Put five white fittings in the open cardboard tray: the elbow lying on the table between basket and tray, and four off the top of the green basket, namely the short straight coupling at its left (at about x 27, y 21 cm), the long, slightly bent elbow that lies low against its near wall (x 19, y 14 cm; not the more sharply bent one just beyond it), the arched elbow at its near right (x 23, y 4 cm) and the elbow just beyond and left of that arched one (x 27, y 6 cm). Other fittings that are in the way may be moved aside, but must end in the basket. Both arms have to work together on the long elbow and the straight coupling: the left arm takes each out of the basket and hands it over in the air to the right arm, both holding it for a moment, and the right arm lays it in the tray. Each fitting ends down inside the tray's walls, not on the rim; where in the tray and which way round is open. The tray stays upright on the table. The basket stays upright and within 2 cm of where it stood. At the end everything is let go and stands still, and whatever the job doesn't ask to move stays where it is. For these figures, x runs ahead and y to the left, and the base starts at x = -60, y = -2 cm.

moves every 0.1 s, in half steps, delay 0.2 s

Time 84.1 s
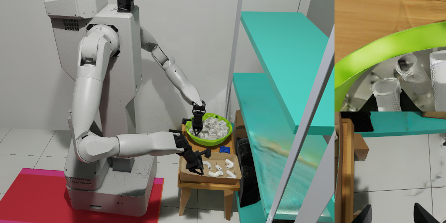C535 R548784523557582492487499401039e419713489 L551821647494599490502510599019e488710718 E500553

L513420508
L505416507
L503444504
L507476505e508482515
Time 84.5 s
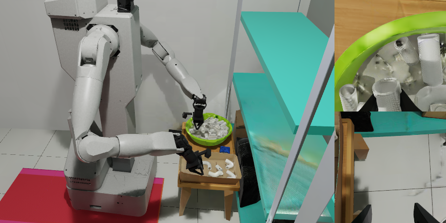C535 R548784523557582492487499401039e419713489 L552808648495599490501510599019e489705724 E500553

L505496505e507488505
L503498504
L506494501
L504496501
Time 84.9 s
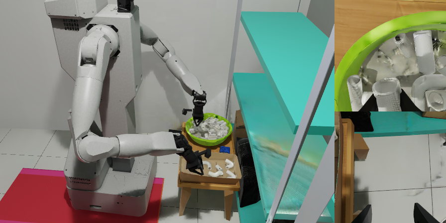C535 R548784523557582492487499401039e419713489 L552803648495599490502510599019e489702727 E500553

hold
hold
hold
L498500470500492500490
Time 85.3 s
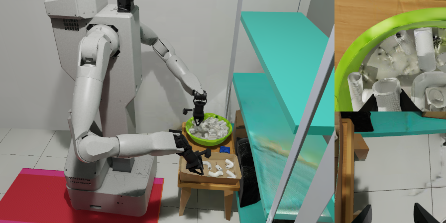C535 R548784523557582492487499401039e419713489 L553802648495599490502510599019e490702726 E500553

L495500440500484500490
L490500419498482500490
L488500427494490501490
L484504434496490501490
L489504435500486500490
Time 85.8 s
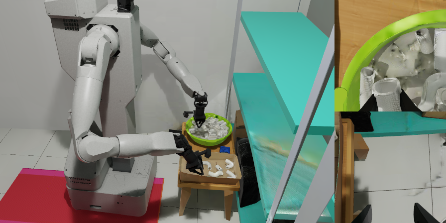C535 R548784523557582492487499401039e419713489 L554802640497599490491510599019e491705722 E500553

L490504427500482500490
L491502439498488500490
L487502435498488500490
L488504433500484502490
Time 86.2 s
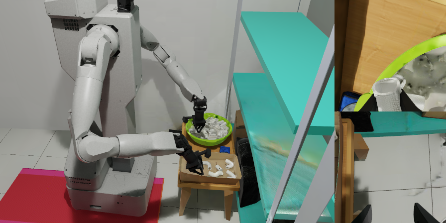C535 R548784523557582492487499401039e419713489 L552803628499599489481511598019e491709715 E500553

L489502421500482502490
L489502437498490500490
L487502435498490500490
L488502433498484500490
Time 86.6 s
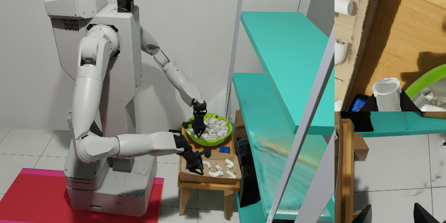C535 R548784523557582492487499401039e419713489 L551803616500599489471510595019e492714706 E500553

L489504425500480500490
L489502439498488500490
L487500435498490500490
L488502433500486500490
